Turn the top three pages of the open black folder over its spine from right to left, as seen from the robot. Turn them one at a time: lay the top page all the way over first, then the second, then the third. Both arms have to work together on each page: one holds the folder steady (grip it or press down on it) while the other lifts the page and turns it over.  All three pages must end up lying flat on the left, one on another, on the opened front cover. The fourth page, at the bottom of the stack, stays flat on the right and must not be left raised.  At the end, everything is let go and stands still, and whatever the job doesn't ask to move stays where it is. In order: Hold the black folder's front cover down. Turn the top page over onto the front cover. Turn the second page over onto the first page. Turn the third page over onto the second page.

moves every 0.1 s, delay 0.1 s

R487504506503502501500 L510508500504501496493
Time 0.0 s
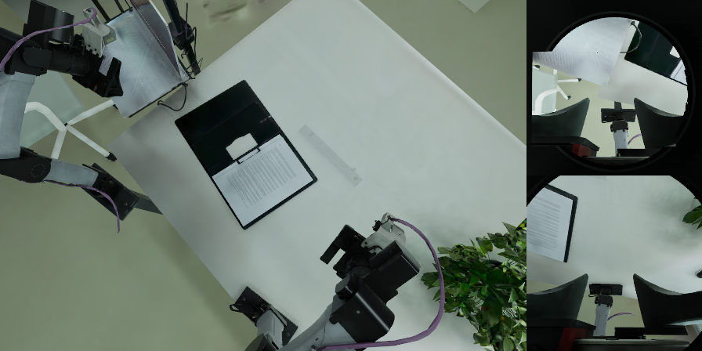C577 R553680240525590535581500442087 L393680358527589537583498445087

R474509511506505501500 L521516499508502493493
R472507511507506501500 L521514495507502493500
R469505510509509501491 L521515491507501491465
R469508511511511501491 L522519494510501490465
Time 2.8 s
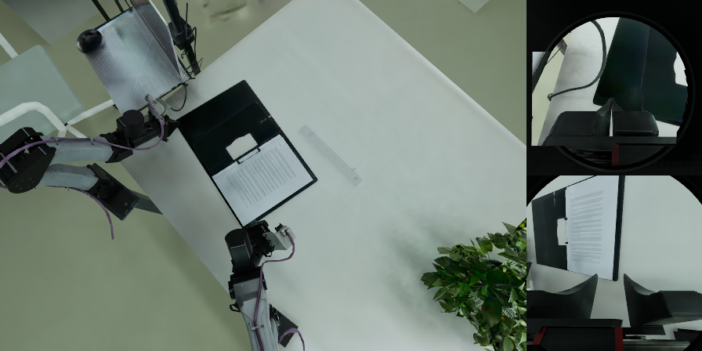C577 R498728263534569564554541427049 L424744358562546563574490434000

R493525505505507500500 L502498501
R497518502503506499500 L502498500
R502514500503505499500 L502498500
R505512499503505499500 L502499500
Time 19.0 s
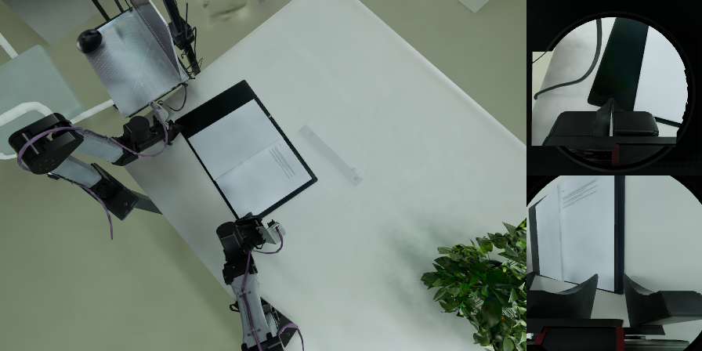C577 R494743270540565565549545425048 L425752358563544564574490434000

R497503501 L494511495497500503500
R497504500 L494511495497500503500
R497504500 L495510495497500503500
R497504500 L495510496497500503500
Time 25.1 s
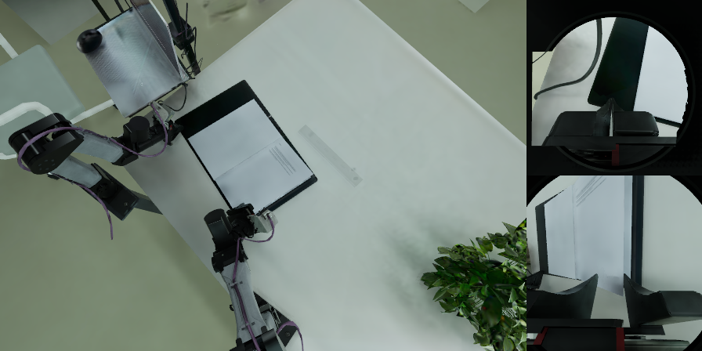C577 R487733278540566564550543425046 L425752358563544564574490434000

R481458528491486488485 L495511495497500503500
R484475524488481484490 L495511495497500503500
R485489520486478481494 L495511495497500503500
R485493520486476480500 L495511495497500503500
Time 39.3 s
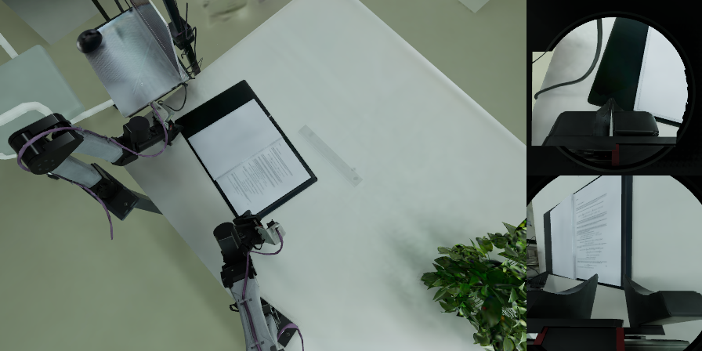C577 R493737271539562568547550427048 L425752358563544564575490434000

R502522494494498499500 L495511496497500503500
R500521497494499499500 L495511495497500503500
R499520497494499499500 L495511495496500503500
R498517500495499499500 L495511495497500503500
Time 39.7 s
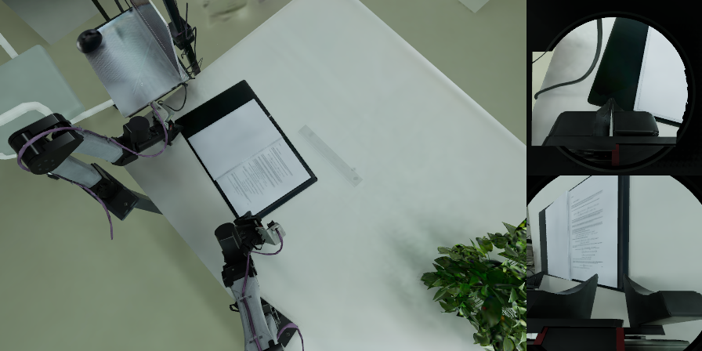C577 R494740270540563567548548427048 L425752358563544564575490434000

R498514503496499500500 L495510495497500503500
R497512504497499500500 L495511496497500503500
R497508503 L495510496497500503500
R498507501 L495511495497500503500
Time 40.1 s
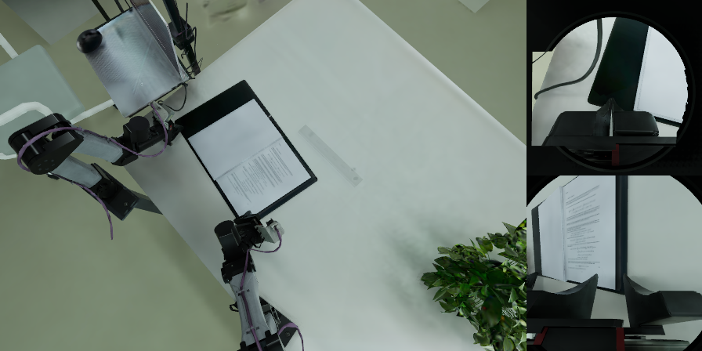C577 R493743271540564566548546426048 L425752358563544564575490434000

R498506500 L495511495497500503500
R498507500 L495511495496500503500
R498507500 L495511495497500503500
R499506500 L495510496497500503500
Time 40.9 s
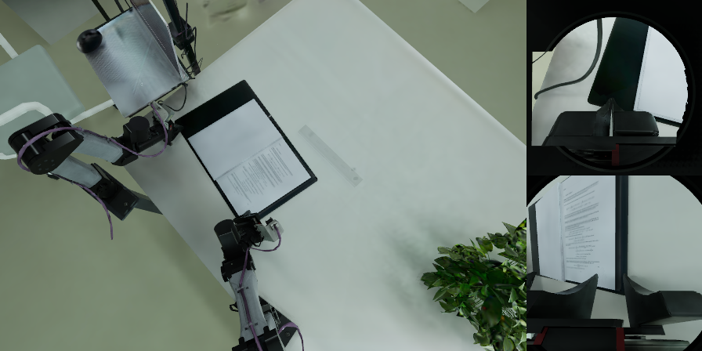C577 R493744271539565565549546425048 L425752358563544564575490434000

L495510496497500503500
L495511495497500503500
L495511495497500503500
L495511495497500503500
R499504503 L495511495497500503500
R497507505 L495511495497500503500
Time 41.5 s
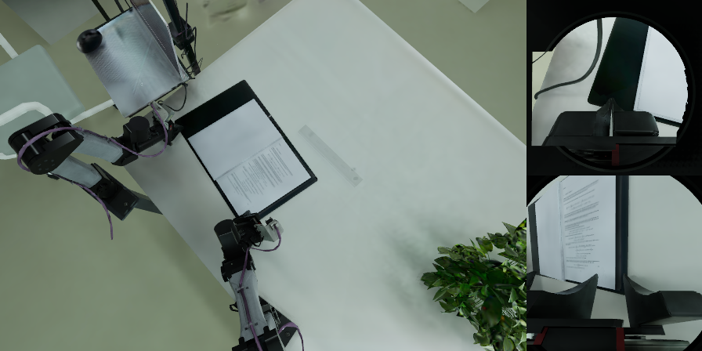C577 R492744271539565565549545425048 L425752358563544564575490434000

R495508508 L495511495497500503500
R495505509 L495511496497500503500
R495502508 L495511496497500503500
R495501507 L495511495497500503500
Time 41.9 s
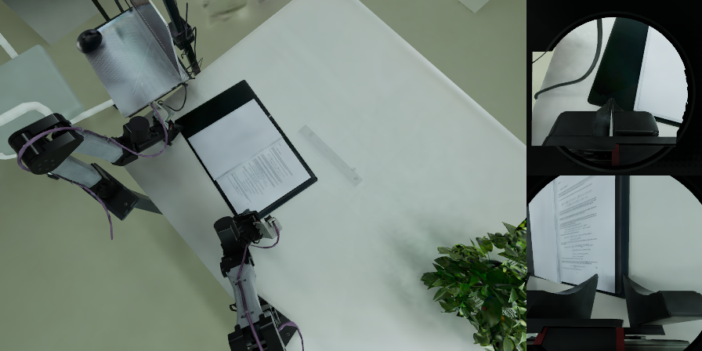C577 R492747273539566564549544425048 L425752358563544564575490434000

R494500508 L495511495497500503500
R494499507 L495511495496500503500
R494498507 L495511495497500503500
R494498507 L495510496497500503500
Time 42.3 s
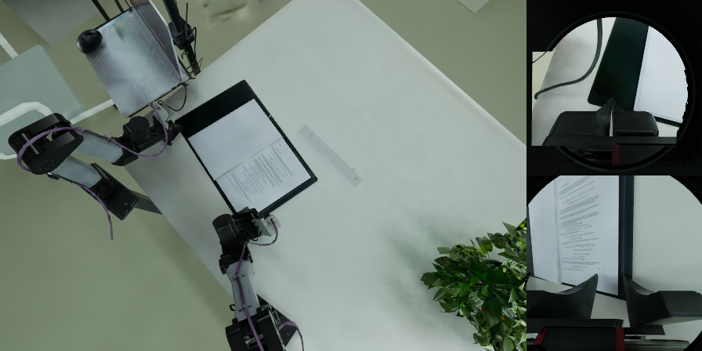C577 R491748275539566564549544425048 L425752358563544564575490434000

R494498506 L495511496497500503500
R496498504 L495511495497500503500
R497498502 L495510495497500503500
R498498502 L495511495497500503500
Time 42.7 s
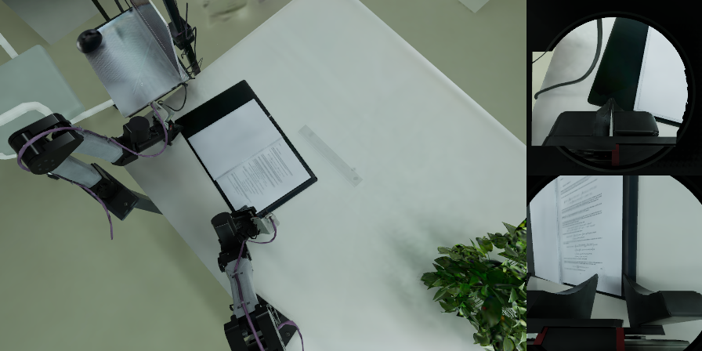C577 R490748276539566564549544425048 L425752358563544564575490434000

R498498502 L495511495497500503500
R498498502 L495511496496500503500
R498499501 L495511495496500503500
L495510495497500503500
L495510496497500503500
R501499501 L495511496497500504500
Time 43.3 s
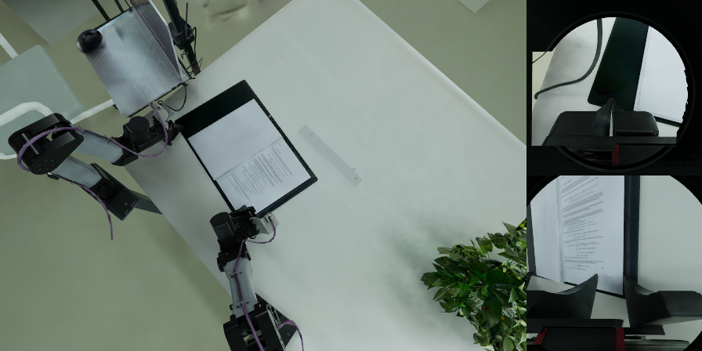C577 R489748276539566565549545425048 L425752358563544564575490434000

R501499501 L495510496497500503500
L495510496497500503500
L495511496497500503500
L495510496497500503500
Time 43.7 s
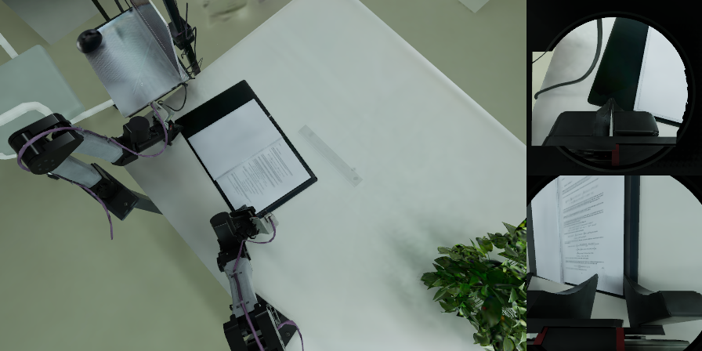C577 R489748277539565565549545425048 L425752358563544564575490434000

L495511495496500503500
R500496500 L495510496497500503500
R500493500 L495510496497500503500
R500488501 L495510496497500503500
R500483501 L495511495497500503500
R499477502 L495511496497500503500
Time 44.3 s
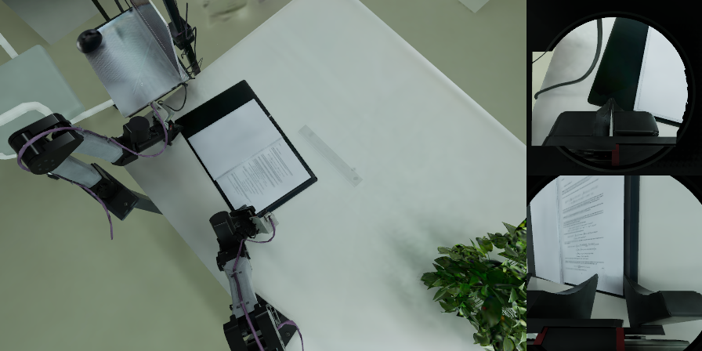C577 R489747277540566564549543424048 L425752358563544564575490434000

R498473503 L495511495497500503500
R498478503 L495511495497500503500
R499485503 L495511495496500503500
R499490502 L495511495496500503500
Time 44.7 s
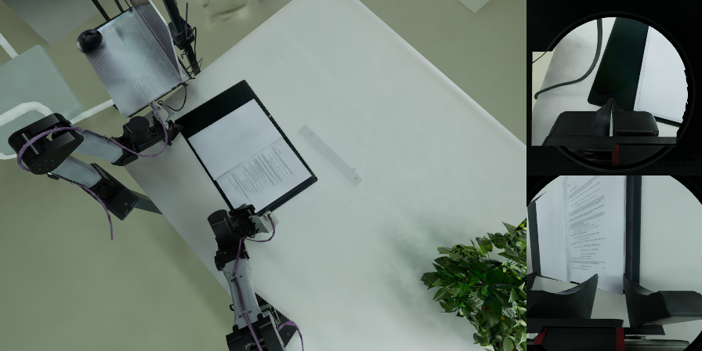C577 R489742277540566563549543424048 L425752358563544564575490434000

R499491502 L495510496497500503500
R499491502 L495510496497500503500
R499491502 L495511496497500504500
R499492502 L495510496497500503500
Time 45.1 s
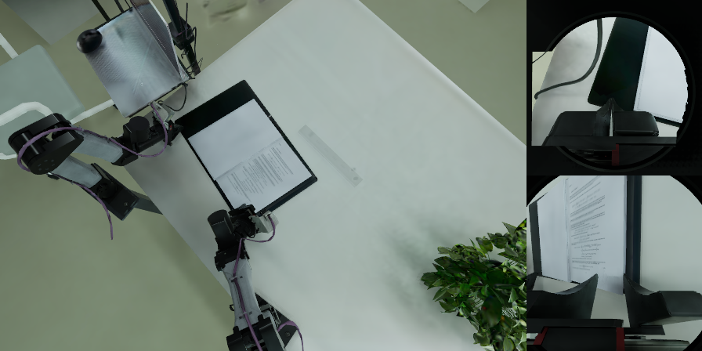C577 R489741277540566564549543424048 L425752358563544564575490434000

R499495502 L495510496497500503500
R499497502 L495510496497500503500
R499498502 L495510495497500503500
R499499502 L495510496497500503500
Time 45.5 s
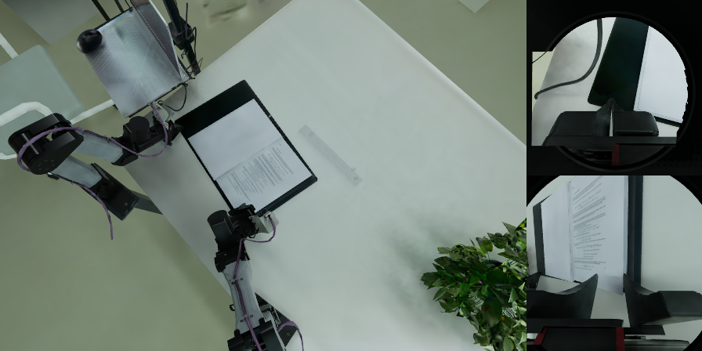C577 R489740277540565564549544425048 L425752358563544564575490434000

R499499501 L495510496497500503500
L495510496497500503500
L495511495497500503500
L495510496497500503500
L495511495497500503500
R496486506 L495511495497500503500
R492472510499499500500 L495511496497500503500
R492473510 L495511496497500503500
R488472515499496498489 L495511495496500503500
R488477511493493494489 L495511495496500503500
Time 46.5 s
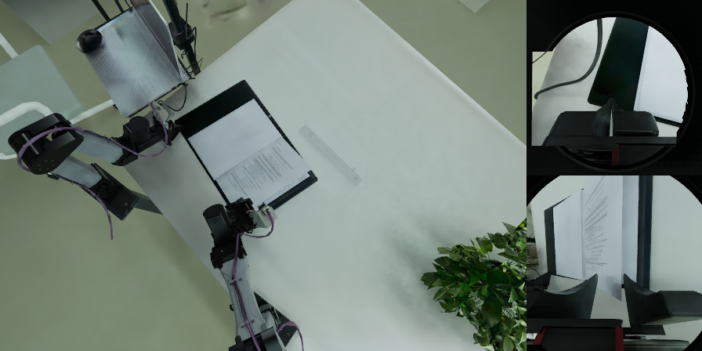C577 R487731281539564566549546426046 L425752358563544564575490434000

R487479512489491491494 L495510496497500503500
R485483515487486487490 L495510496497500503500
R483488516486481484490 L495511496497500504500
R481492518486478482494 L495511495497500503500
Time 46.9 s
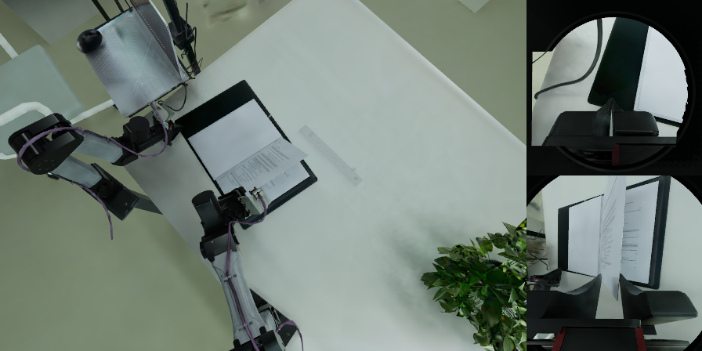C577 R483718287538565566555541427034 L425752358563544564575490434000

R481496518486476481500 L495510496497500503500
R481501518487475480500 L495511495496500503500
R482505518487474479500 L495511495497500503500
R482509519488474478505 L495510496497500503500
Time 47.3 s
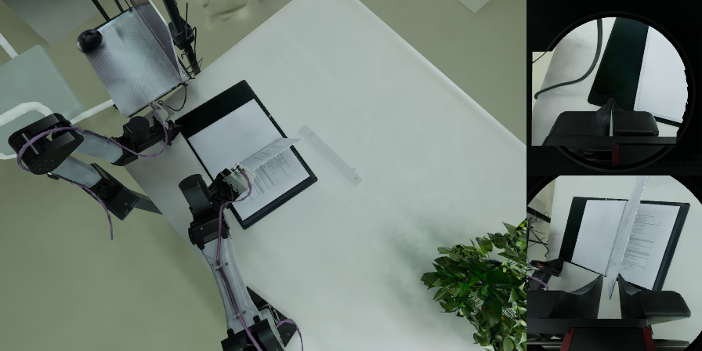C577 R476708298533563571576527441029 L425752358563544564575490434000

R481511522489474478505 L495511496497500504500
R482515524490474478513 L495511495497500503500
R482518526491475478511 L495510496497500503500
R484525527492475477518 L495511495496500503500
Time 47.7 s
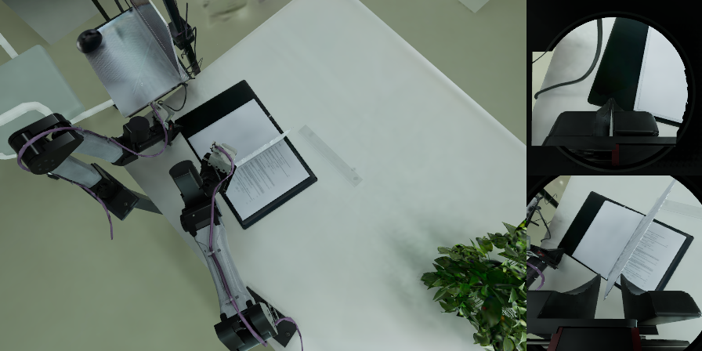C577 R471705307526560576591511460040 L425752358563544564575490434000

R484530529492475477512 L495510496497500503500
R485538528492476475519 L495510496497500503500
R486543528492478474513 L495510496497500503500
R485550523492482473505 L495510496497500503500
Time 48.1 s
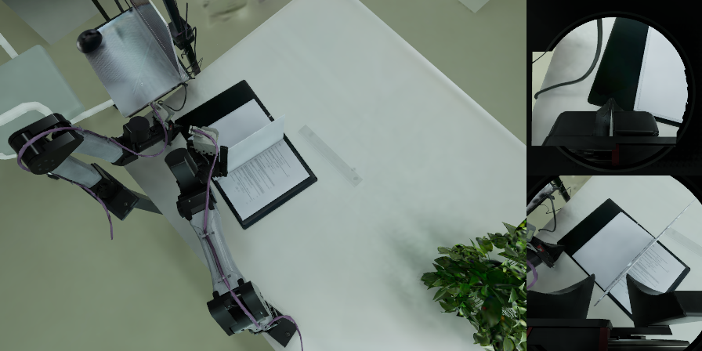C577 R466708319520554581598493480064 L425752358563544564575490434000

R483555519492485472500 L495510496497500503500
R485550511492489476500 L495511495497500503500
R489552506493492475490 L495511495497500503500
R492552505495494475490 L495511495497500503500
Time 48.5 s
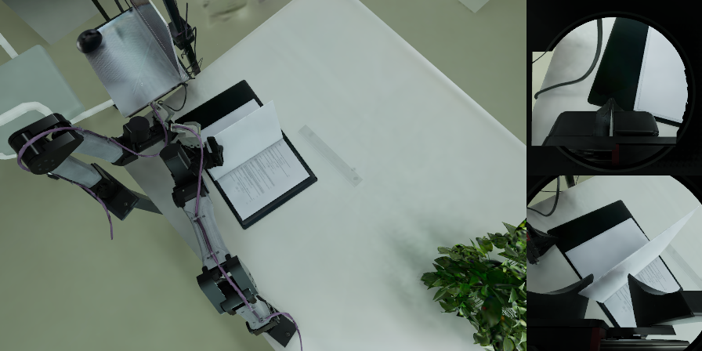C577 R459718327519552583596472495064 L425752358563544564575490434000

R495549503495496477494 L495511496497500503500
R495555498494496476492 L495511495496500503500
R494556497495496476492 L495511495496500503500
R498547494495498480495 L495510496497500503500
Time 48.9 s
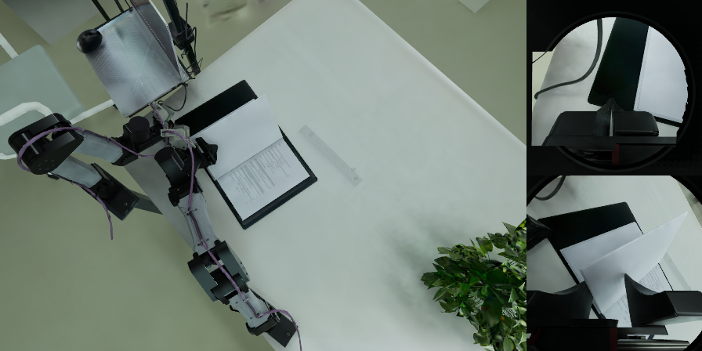C577 R455728331523546586590456500051 L425752358563544564575490434000

R499548487493498480500 L495510496497500503500
R499545485494498480500 L495510496497500503500
R497543482494498482500 L495510496497500503500
R496547477492499483500 L495510496497500503500
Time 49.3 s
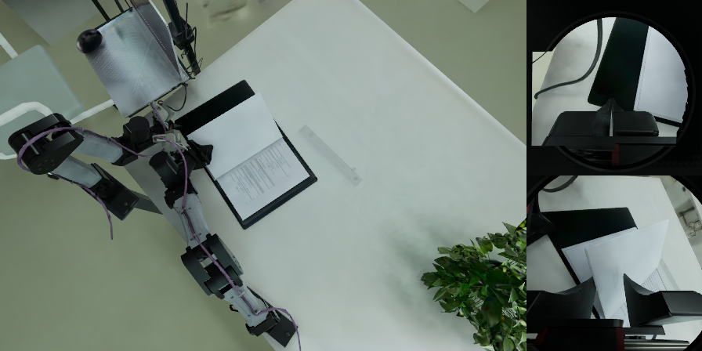C577 R451732331525540588584445501048 L425752358563544564575490434000

R494540474491500486500 L495511495497500503500
R494530474492501489500 L495511496497500503500
R494514473492501494512 L498504498498500502500
R494500474493502499512 L500497500500500500500
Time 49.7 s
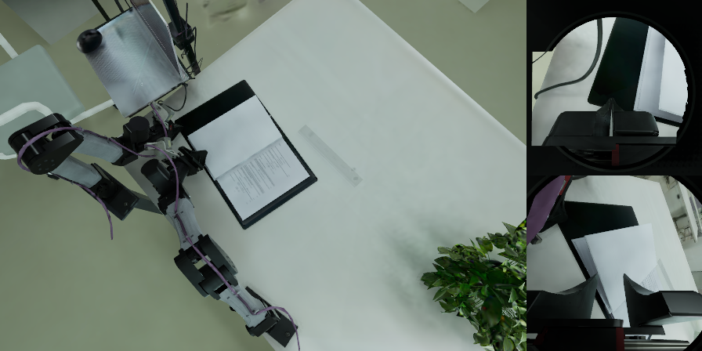C577 R446735326527541587579438505051 L425752358563544564575490434000

R495492480496502503507 L501495501
R493473480501503510527 L499489499
R492463477502502515527 L497482497
R490461471501502517515 L497475497
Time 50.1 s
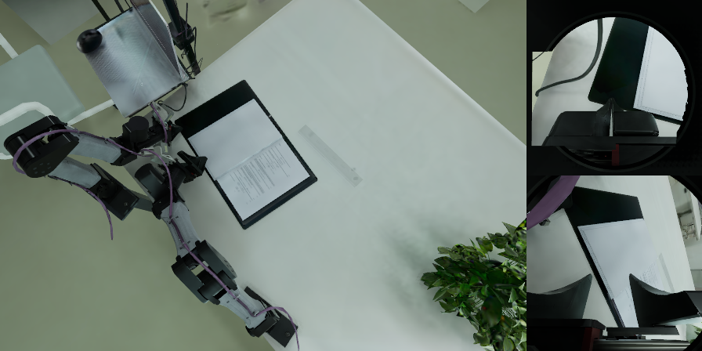C577 R444735321527546584578438508071 L424752357562546564575491434000

R493479476499501513500 L502476501504500496500
R495492469497500511500 L504458503506500493535
R497501462494500511500 L502443501507500493535
R498507466493500507500 L504436503509500491540
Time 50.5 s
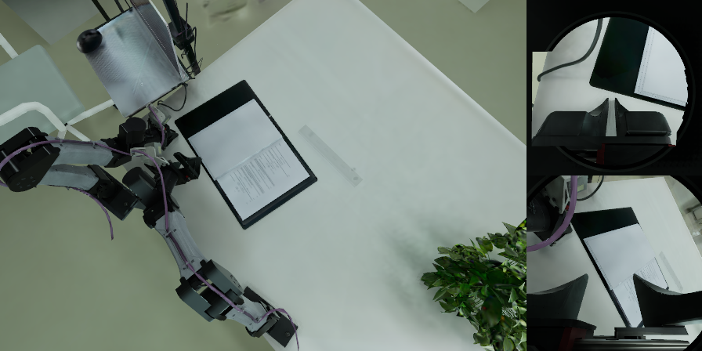C577 R441719314521546586588453504086 L417752351557556559575492435023

R497506479496500506500 L512435511512500488540
R501514487496500502500 L515443513511500489533
R504520489495500499500 L516447514510500489514
R505520489495499498500 L516447515511500489500
